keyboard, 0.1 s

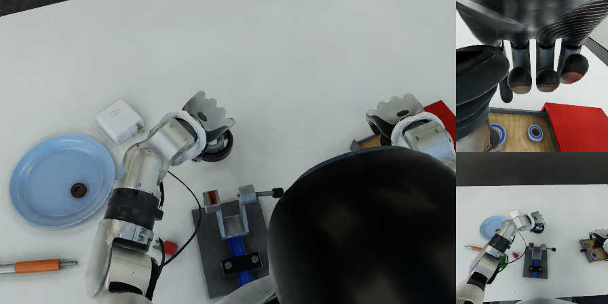R 254 653 400, 8 100 0, 13 -1 -99, 31, tips -6 -68 136, -7 -114 134, 5 -76 88, 19 -80 85, 30 -85 75. L -35 657 405, -15 98 11, 63 1 78, 69, tips -10 57 138, -10 141 132, 7 79 84, 22 81 85, 36 82 77. Camera 714, 0 86 50, 100 0 0

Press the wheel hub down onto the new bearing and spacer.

R> z3 L> d1 f3 w1 x19
